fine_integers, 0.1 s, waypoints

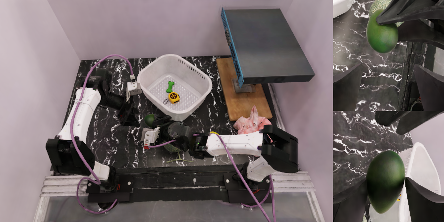R 214 98 190, 57 77 -27, 62 -19 76, 53. L 225 165 229, -4 -81 -58, -93 -19 32, 76. Camera -173 38 957, 50 1 -87, -2 -100 -2
21437,9809,18965,-15081,-19822,-18844,5308,22473,16503,22925,18611,-12864,6180,7630

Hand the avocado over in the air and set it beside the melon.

21124,10774,18767,-14837,-19572,-18873,1273,23399,11987,20925,18635,-12875,6225,7636
